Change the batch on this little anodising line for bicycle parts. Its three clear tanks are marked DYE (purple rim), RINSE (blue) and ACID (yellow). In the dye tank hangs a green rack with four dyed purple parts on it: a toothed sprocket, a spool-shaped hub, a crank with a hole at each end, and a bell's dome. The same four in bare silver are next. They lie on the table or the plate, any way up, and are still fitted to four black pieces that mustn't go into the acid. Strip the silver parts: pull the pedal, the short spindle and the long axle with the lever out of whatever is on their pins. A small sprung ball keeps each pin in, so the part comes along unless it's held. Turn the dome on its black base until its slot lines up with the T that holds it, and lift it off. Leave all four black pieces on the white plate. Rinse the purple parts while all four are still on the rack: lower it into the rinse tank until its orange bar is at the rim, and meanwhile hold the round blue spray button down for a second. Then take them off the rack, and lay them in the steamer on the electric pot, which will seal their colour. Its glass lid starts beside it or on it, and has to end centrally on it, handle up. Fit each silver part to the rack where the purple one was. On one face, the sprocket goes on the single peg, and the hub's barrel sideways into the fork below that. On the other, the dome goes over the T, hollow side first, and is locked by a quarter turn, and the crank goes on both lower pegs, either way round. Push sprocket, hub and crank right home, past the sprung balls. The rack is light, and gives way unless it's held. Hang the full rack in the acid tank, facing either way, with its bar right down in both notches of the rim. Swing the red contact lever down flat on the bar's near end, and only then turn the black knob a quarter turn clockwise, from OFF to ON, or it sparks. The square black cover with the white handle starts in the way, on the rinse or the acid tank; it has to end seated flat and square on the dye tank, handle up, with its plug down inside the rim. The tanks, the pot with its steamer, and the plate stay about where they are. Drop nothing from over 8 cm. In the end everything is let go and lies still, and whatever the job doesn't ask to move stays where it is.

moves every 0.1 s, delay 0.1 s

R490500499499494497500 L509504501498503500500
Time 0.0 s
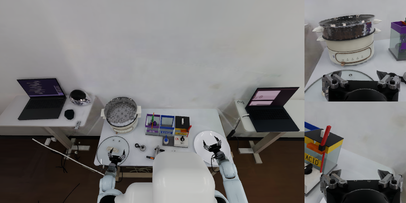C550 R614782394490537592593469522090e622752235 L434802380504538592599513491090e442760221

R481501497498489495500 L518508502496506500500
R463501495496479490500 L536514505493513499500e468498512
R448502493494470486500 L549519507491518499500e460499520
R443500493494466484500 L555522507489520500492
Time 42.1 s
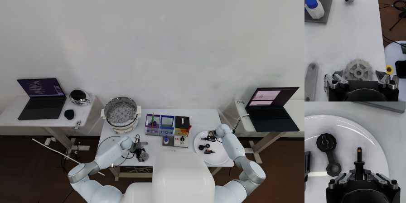C550 R626827411490596526501474597020e638728306 L487832373542591499498500400085e399738306

R498504500500500500514
R497500501500500500512
R498500501
R498500501
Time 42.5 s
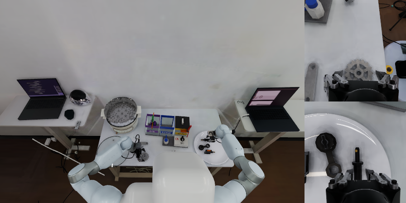C550 R626829411491596526501474597032e637729307 L487832373542591499498500400085e399738306

R497500501
hold
hold
hold
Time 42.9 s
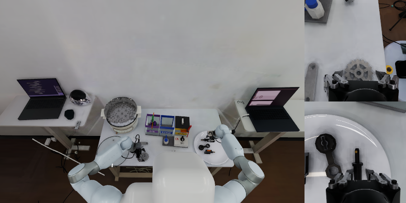C550 R626829412490596526501474597032e638729307 L487832373542591499498500400085e398738306

hold
R501491498 L497491500
R502482496 L494482500
R498466491501501502500 L495463503506502501500
R494454486502502503500 L499448505512504501500
R478457475503504508506 L519443505525509503500
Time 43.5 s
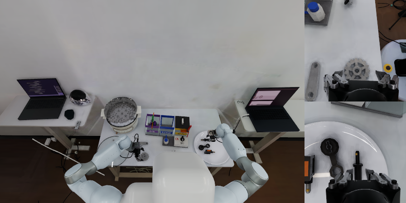C550 R623820409489596526502474597032e641726303 L485823372541591502496503400085e395735304

R463466466503506512506 L535445505535512504500
R454478458502507513506 L548446495536516503500
R452484457503507514500 L545449492535516504500
R450494455503507515500 L535461492527512503500e500506491
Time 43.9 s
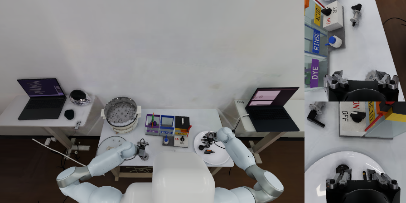C550 R606807398475591532516471594039e649719289 L496802376539584538480548415085e390730299

R451501453502508514500e511488463 L526473491517508501500e502510491
R451511453501508514500e507493469 L513487496508503500500
R450519454501507514500 L505493499
R452529455501506513500 L500497501
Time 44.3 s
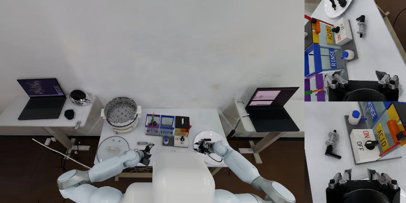C550 R588806385462583541532470590039e652715277 L504794373542575551471564429085e390732297

R452533457501506513500 L500498501
R464530464500505510500 L500498501e503507495
R473523472499503508500 L500498501e503509493
R487511487499501504500 L502498500
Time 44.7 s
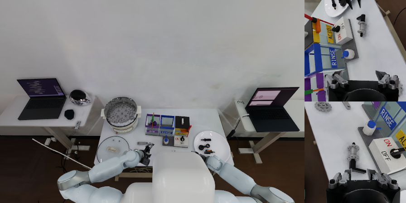C550 R569817370452574547545474586039e652718271 L504794373541575552471565430085e390733296

R495505494
hold
hold
hold
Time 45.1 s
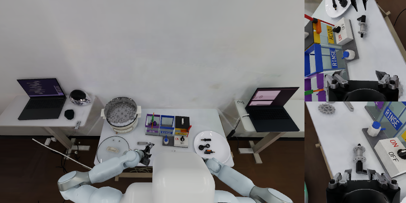C550 R567819368451573547545476586039e651719270 L505793373542575552471565430085e390734296

hold
hold
hold
hold
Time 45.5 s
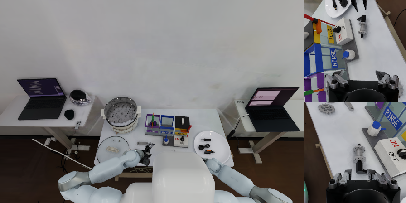C550 R567819368451573547545476586039e651719270 L505793373542575552471565430085e390734295

R498505503501501500500
R495510506502501500500
R488518510
R484523513502500501500
R484518512
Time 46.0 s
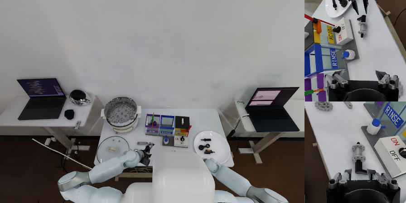C550 R565824371452573549546474585039e649725271 L505793373542575552471565430085e390734295

R488512508
R493505505500500500461
R497501502500500500461
R499500500500500500472
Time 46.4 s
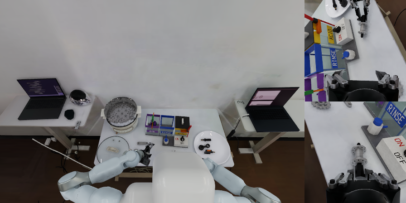C550 R562828374451572550547474584025e646732273 L505793373542575552471565430085e390734295

R499500500500500500480
R499499500500499500480
R499499500500499500480
hold
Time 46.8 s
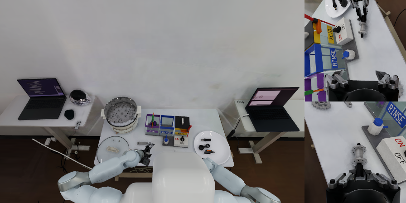C550 R561828374451572549547474585021e646732273 L505793373542575552471565430085e391734295

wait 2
R500494500 L508502501501502499491
R500489500 L516504503502504498491
R497479501 L531510506502507497471
R494470503 L542513509503509497476e525528510
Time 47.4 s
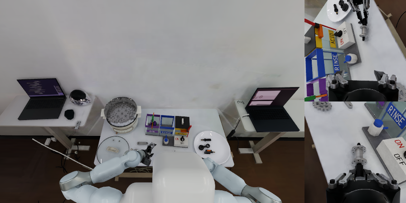C550 R561827373451572549546474585021e647731273 L508793374545573552470567432078e392736296

R476466506 L535511509503508497474e523525507
R460466509 L523510506501505498486
R444465510 L508506505501501500492
R440465511 L502503502
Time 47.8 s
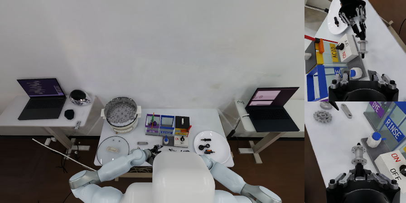C550 R553815375453574549546474585021e646732276 L523797376554569549465571438046e400744299

R452472508 L498501502
R463479506 L499501501
R482489503 L499501501e502504495
R490494501 L499501501e502504495
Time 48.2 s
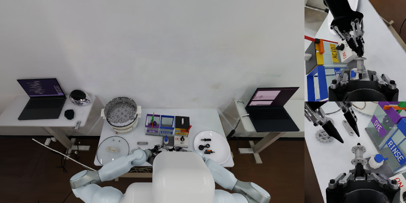C550 R537807378451572549546474585021e640739282 L523797376553569549465571439045e401745300

R498498500
hold
hold
L502506503498500501500
L505511506495500502500
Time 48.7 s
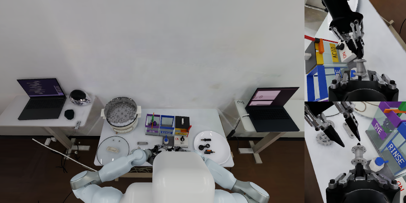C550 R536806378451572549546474585021e640740282 L523798376553569549465570438045e402746299

L511517511495499502500
L515522515497499502500
L512520511e520515505
L507514509e514512500
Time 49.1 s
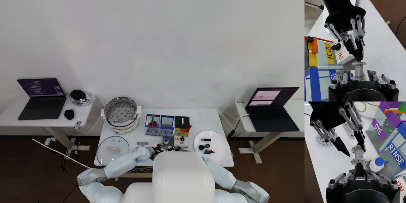C550 R536806378451572549546474585021e640740282 L528804380551573545464566434045e408750304

L503507504499500500460
L500503501499500500460
L499500500500500500467
L500500500500500500479
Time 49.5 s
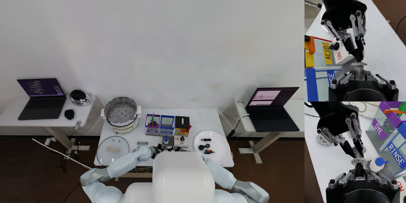C550 R536806378451572549546474585021e640740282 L529807382551574545464565434022e411752304

L500500500500500500479
L500500500500500500479
R503500499 L497500501
R505500498 L495500502
R511501495 L489500505
R516501493 L485501507
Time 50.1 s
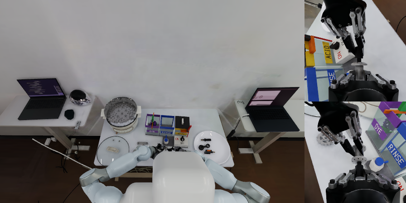C550 R537806378450572549546474585021e641739281 L528806382551573545463566434022e410752304

R519502492 L482501509
R520502492e514478495 L482501509
R516502493e512480498 L486501507
R514502495 L490501506
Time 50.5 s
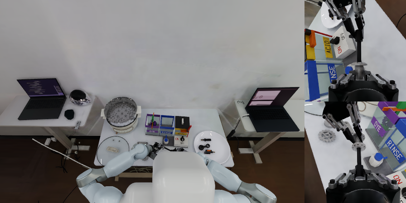C550 R542805375450571549546474585021e644734279 L522807385551574545463565434022e407750303

R508502498 L496500503
R503502498 L498499502e501503496
R501503498 Le501503497
R501503498
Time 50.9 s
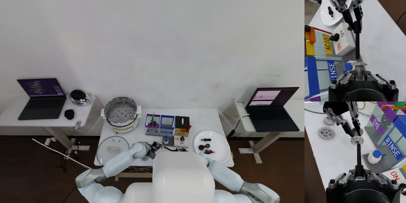C550 R544805374451571550546473584021e646731278 L520807386551574545463565434022e406749302

R501503498
R501503498
R501502498
R501502499
R501501499
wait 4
R510500498500501500490 L492503501498500501490
R521499496 L485507503495500502490
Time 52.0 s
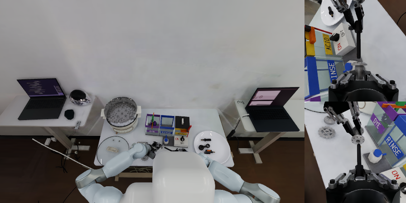C550 R545806374451572549546474585021e647729278 L520807386551574544463565433022e407749303

R545497503500503499490 L473524498482502509490
R563496510501504498490 L467539492471504515490
R577497515501506497490 L473540497476503513490
R578497513501506497490 L479541499483501510490
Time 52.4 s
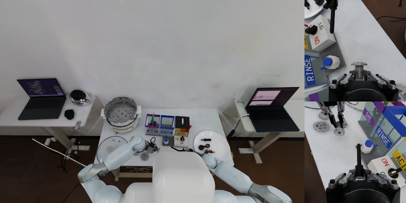C550 R561804375452571551550474583021e652718273 L511818383541589519453539421022e410747310

R578496513501505497490 L487533497490500505490
R578497513500505497490 L494522500496500502490
R579497514501506497490 L498510501499500501514
R577498514501506497490 L499505499500500500514
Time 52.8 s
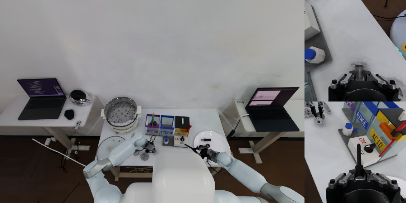C550 R589803379456571555555473579021e655703269 L507829382535593508450526417022e415748315

R575503514500506497490 L499501500500500500513
R573506517501507497490 L498502499
R570513520502507498490
R566518521501508498490
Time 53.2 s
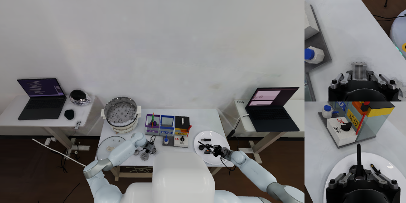C550 R618805384463572559560470574021e656698269 L507829382535593508450526417035e415748315

R563524523501509498490
R560525525502508499490
R547529520502507500490e490547506
R533531517502506500490e488546506
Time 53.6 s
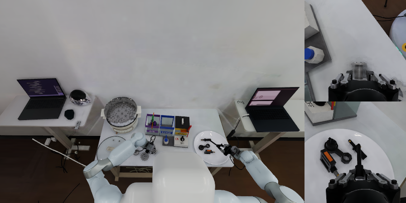C550 R643814391471572563566468568021e654709271 L507829382535593508450526417035e415748315

R512527508501503501490 Le497495503
R501522503 Le497495503
R497508504501500501514 L498500501
R498503502501500500514
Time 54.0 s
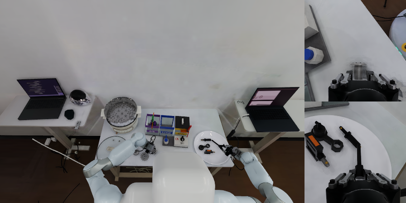C550 R650823393474572564569467565021e651720272 L507830382535593508450526417035e415747315

R499499502501500500513
hold
hold
hold
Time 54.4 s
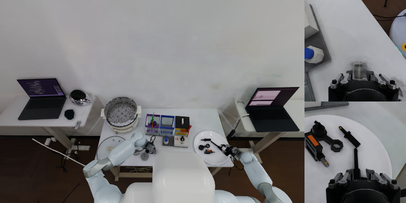C550 R649824394474571565569467564034e651721273 L507830382535593508450526417035e414747315

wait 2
R501493495 L498491499
R504485490 L495482499
R503470487499501500500 L486469496
R499460486499503501500 L478462493
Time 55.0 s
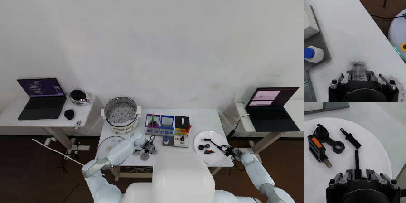C550 R649820392473571565570468564034e652716271 L505825381535593507450525417035e411745314

R477456496499506502500 L461474484
R459460505498509503500 L450488475
R443459513499509506500 L456499475
R443459515499509506500 L472500481
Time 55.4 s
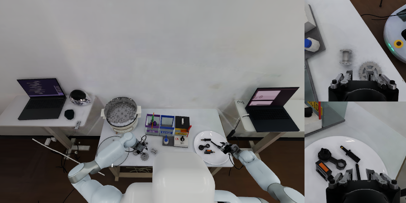C550 R638805392477571567578472556034e655701268 L488817375535593508451526417035e399738307

R442457516500509506506 L489499491
R441455518500509506506 L496500496
R441456518500509507506 L502499499
R439455520501510508500 L502499499e498495502
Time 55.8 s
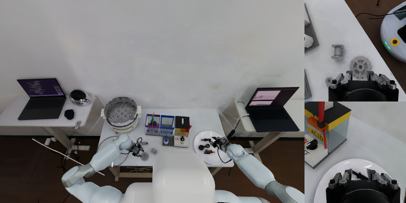C550 R618790398483571568588480543039e655701269 L483817372535593508451525417035e394735302

R438456519501510508500 L502500499e498495502
R435454520501509508500
R433456521501509508500
R433459521501508507500
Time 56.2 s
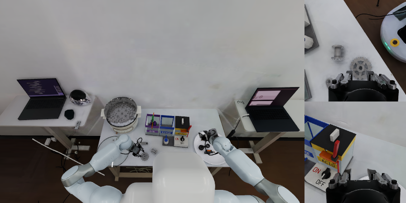C550 R597775404488571569595489528041e652715276 L483817372535593508450526417035e394734302

R434467521502507505505
R433473522502507504505
R426490519500506505500e461533563
R423498519500505504500
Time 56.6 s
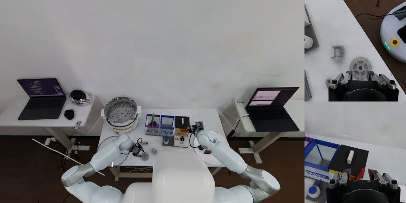C550 R578765411494570571599494515045e646722295 L483817372535593508450526417035e394734302

R424507519500504502500
R422511519500504503500
R423514518500504502500e440514553
R423514518499504502500e439505550
